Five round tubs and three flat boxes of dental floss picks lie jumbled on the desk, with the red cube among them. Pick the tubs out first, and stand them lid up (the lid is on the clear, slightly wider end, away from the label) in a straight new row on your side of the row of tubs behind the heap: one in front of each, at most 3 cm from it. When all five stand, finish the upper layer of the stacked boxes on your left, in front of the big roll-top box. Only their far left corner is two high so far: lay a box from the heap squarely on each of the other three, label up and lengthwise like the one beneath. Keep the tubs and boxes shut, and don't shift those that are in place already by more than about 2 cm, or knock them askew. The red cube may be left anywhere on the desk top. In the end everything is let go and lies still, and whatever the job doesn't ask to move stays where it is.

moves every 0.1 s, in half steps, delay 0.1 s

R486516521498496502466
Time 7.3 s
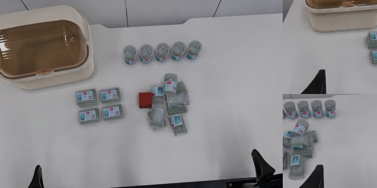C570 R587638267485549586599504515100 L428639257483553583597496522100

R474532544496492504466
R467542557496490504481
R462546563498488504500
R460548563498488504500
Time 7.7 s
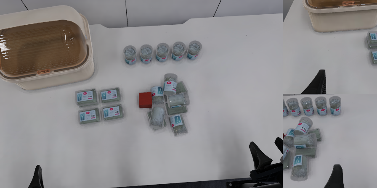C570 R584643273481551584598506519067 L428639257483553583597496522100

R464548561498488504500
R465550559497490506500
R465552559499490506500
R465552555499488506500
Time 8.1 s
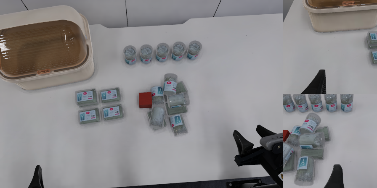C570 R578652283474553581596509525067 L428639257483553583597496522100

R462556549500490504500
R460558547498492504500
R462554541498492502500
R457552534
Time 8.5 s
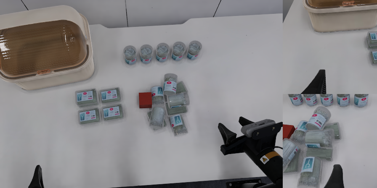C570 R571663291467554577594511532067 L428639257483553583597496522100

R451556528498498500500
R460544521
R461544511497508490500
R458548502495510486500
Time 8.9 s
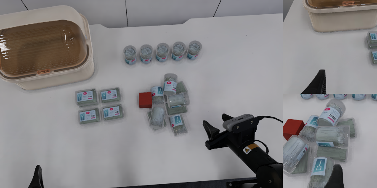C570 R561672295463556574592514536067 L428639257483553583597496522100

R470542499497510486500
R462530495501512488500
R451526488501512490500
R449524483501512490500
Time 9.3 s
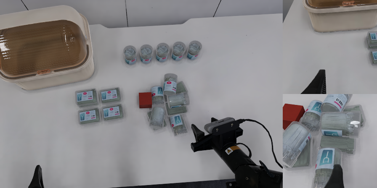C570 R554679293470561573594507533067 L428639257483553583597496522100

R469516489501512494500
R476518494503510494500
R480522496503508494500
R480522496502506496500
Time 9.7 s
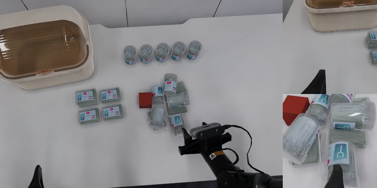C570 R548682291476562575596502528067 L428639257483553583597496522100

R484518497502506496500
R486516499
R488514499
R490512499504504498500
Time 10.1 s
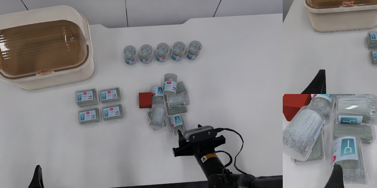C570 R545686290480563575597500526067 L428639257483553583597496522100

R488510499
R488510499504502498500
R492508501
R498504502
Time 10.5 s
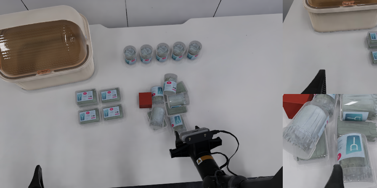C570 R543688289481562576597499526067 L428639257483553583597496522100

hold
hold
hold
R494522518
R490540527
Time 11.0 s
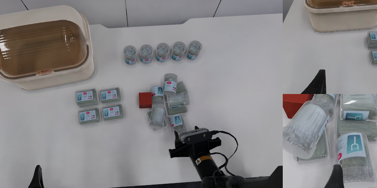C570 R543689289482562576597498525067 L428639257483553583597496522100

R485544531
R485538529
R488530525
R492524523
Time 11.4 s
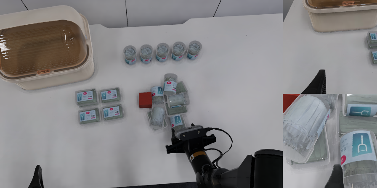C570 R542696294482562576597498525067 L428639257483553583597496522100

R494520520
R494516518
R495514514
R495514514
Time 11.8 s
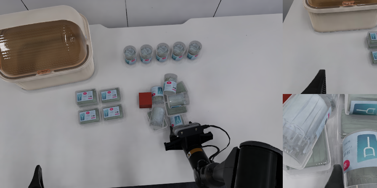C570 R541699296482562576597498525067 L428639257483553583597496522100

R497514514
R497514514
R497508510
R497502506
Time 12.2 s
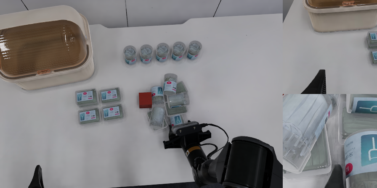C570 R540702297482562576597498525067 L428639257483553583597496522100

R500500504
R500500504
R500500504
R502500504
hold
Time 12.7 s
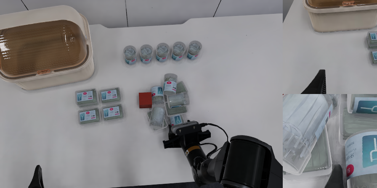C570 R540702298481562576597498525067 L428639257483553583597496522100

hold
hold
hold
R500500500500502500495
R500500500500502500495
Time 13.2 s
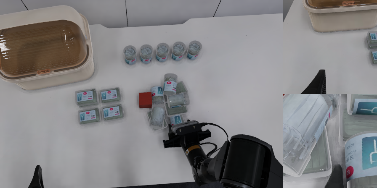C570 R540702298481562577597498525064 L428639257483553583597496522100

R500500500500500500490
R502500500500500500490
R500500500500500500490
R502500500500500500490
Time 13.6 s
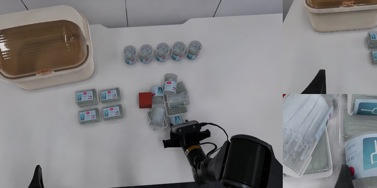C570 R540702298481561577597499525050 L428639257483553583597496522100

R502500498500500500490
R502500498500500500490
R500500500500500500495
R502500500500500498495
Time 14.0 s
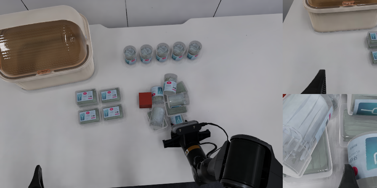C570 R540702298481561577597499525047 L428639257483553583597496522100

R502474500500500498495
R500448502500498496505
R495426506503486490500
R492418505502474482500
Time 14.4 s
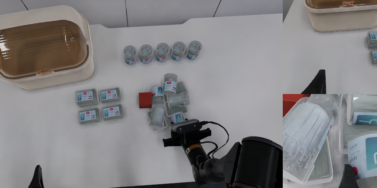C570 R539697299481560577597498526047 L428639257483553583597496522100

R487430509504464476500
R485444511504460472500
R479456514508458473500
R470458517510456475500
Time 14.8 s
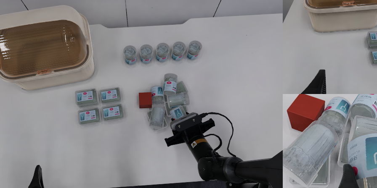C570 R538684302474561574588483544047 L428639257483553583597496522100

R464460525510454477500
R457462528512452477500
R455466536510452477500
R452470540510452477500
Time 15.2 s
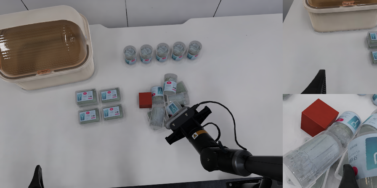C570 R532680307465562570572469563047 L428639257483553583597496522100

R452476548508452477500
R453480552508450475500
R457490554504452472500
R461498553503452470500
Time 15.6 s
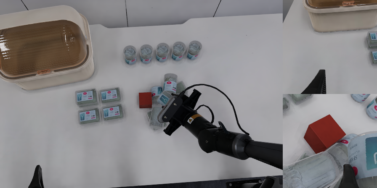C570 R525677315457564564553460575047 L428639257483553583597496522100

R465504551503452470500
R470506550503454470500
R472506546505456468500
R474506542505458466500
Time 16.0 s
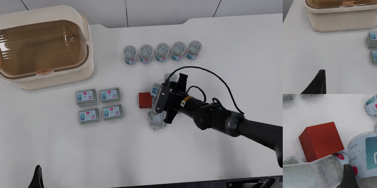C570 R518678325453571552522452585047 L428639257483553583597496522100

R476506540505460464500
R479506538505462462500
R485504539507466463500
R489504539508468461500
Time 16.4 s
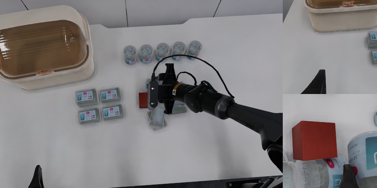C570 R513680331457579544492448585047 L428639257483553583597496522100

R489504537508470459500
R491502535508470459500
R491500531510470457500
R490500527510470457500
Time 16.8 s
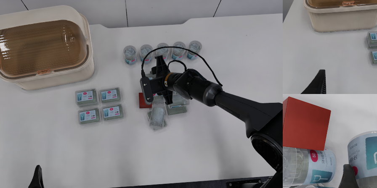C570 R510682338468585542468449580047 L428639257483553583597496522100

R490500523510470457500
R490498523510470457500
R492496523510470455500
R494494524512470455500
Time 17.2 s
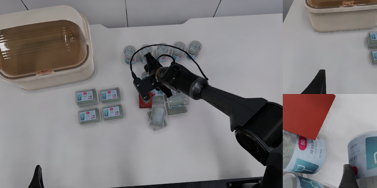C570 R508684341479589541447454572047 L428639257483553583597496522100

R496494524512470455500
R498494524512472457500
R500494526512472457500
R500494526512472455500
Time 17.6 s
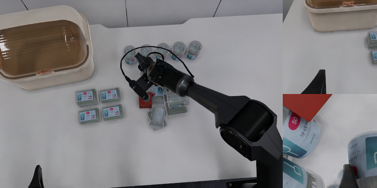C570 R506686345493589544427465559047 L428639257483553583597496522100

R500492526512472455500
R502492526512472455500
R502494526512474455500
R502494526512474453500
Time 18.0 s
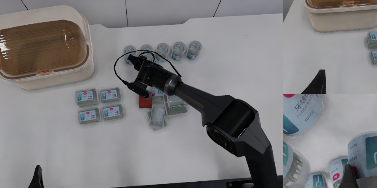C570 R505689349505587549412480544047 L428639257483553583597496522100

R504502520509480463500
R505508512506488472500
R503508508506492482500
R501504506505496486500
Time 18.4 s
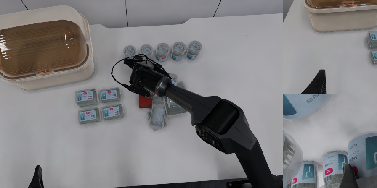C570 R505693351514583554406495533047 L428639257483553583597496522100

R502500504505496488500
R499498506505496490500
R501500506505496490500
R499500506505496490500
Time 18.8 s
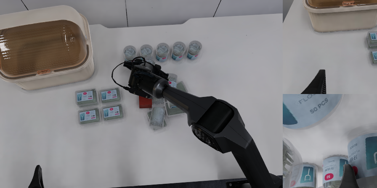C570 R505697352517582555405499530047 L428639257483553583597496522100

R498494504505498492500
R498486502504498496500
R498482502
R498480502
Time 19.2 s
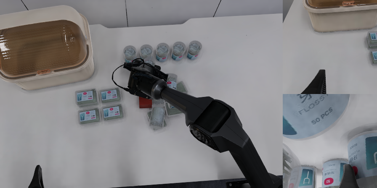C570 R505699352518581556404501529047 L428639257483553583597496522100

R500480502
R500482502
R498482502
R500484500
R500488500
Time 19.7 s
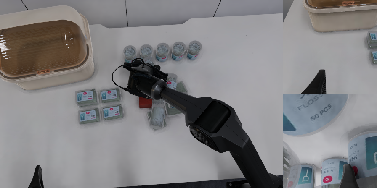C570 R505698352518581556404502529047 L428639257483553583597496522100

R502492502
hold
hold
hold
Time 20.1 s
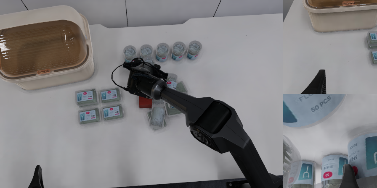C570 R505696353518580557404501529047 L428639257483553583597496522100

hold
R500508502
R498514502
R498520502
R498526502
R498532502496500500500
R496532502
R498528502
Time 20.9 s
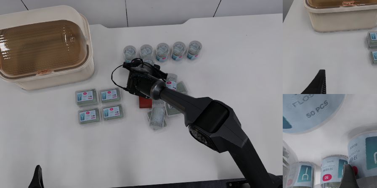C570 R505698353519580557404502529047 L428639257483553583597496522100

R500524500
R500520500
R500516500
R500516500
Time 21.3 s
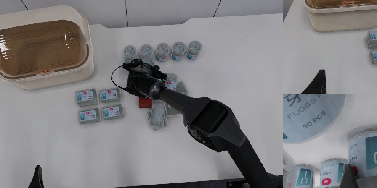C570 R505700353519580557404503529047 L428639257483553583597496522100

R500514500
R500510500
R500504500
hold
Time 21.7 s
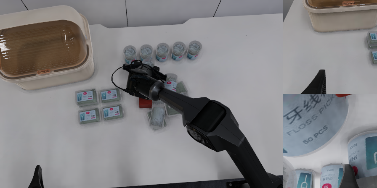C570 R504701353519580556404503529047 L428639257483553583597496522100

hold
R498500500500500500518
R500500500500500500518
R500500498500500500510
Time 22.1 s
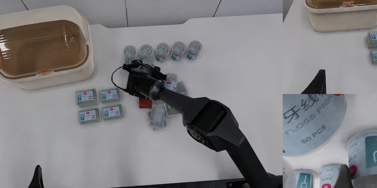C570 R504701353519580556404503529059 L428639257483553583597496522100

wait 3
R501480492
R499458488
R502422480502502502500
R502394472504502502500
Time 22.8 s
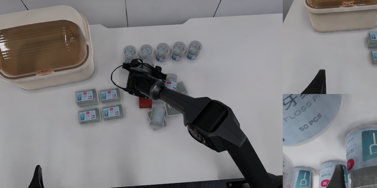C570 R504696353518581557404500529064 L428639257483553583597496522100

R512380459506502505500
R516378451507502509500
R510392433507500511500
R499404418507498511500
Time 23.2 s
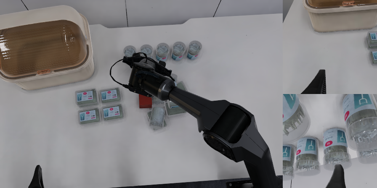C570 R506678348514579560405495530064 L428639257483553583597496522100

R484432408505494508500
R478454410504490504500
R477468416504490502500
R487480417502490500500
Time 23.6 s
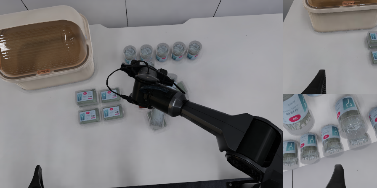C570 R502666332506579562404488526064 L428639257483553583597496522100

R496486413502490498500
R499490416502490498500
R507502418502490496500
R515514421501490492500
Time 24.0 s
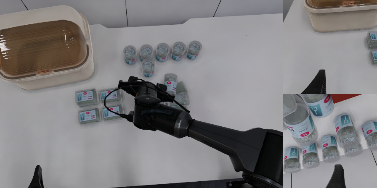C570 R502665317503579561403488521064 L428639257483553583597496522100

R519522423499490492500
R520532428499490490500
R522536434499492488500
R521536442499492488500
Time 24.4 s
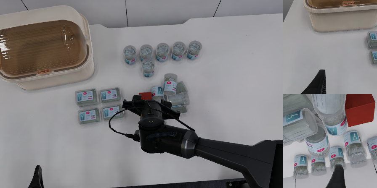C570 R506670306505580560402493517064 L428639257483553583597496522100

R516524457501492490500
R513524471503492492500
R512524483503494494500
R509524487502494496500
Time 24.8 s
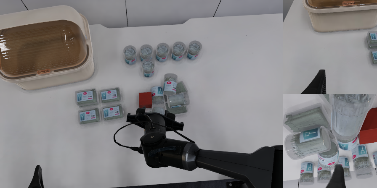C570 R509676299508580559401498515064 L428639257483553583597496522100

R507522489502494496500
R505520490503494494500
R503518490501494494500
R503518492501494494500
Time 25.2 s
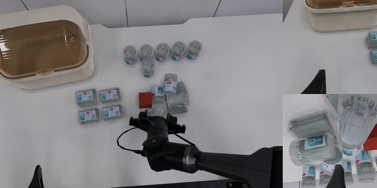C570 R511679298508580559401499514064 L428639257483553583597496522100

R505520492501494494500
R505522490501496494500
R505518492503496494500
R501512494502496496500
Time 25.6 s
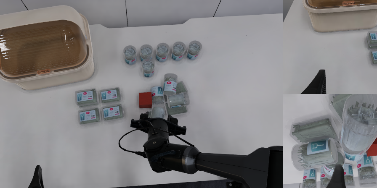C570 R512682296509581559401501514064 L428639257483553583597496522100

R500506496502494496500
R498506498502494496500
R498504498502496496500
R498504496
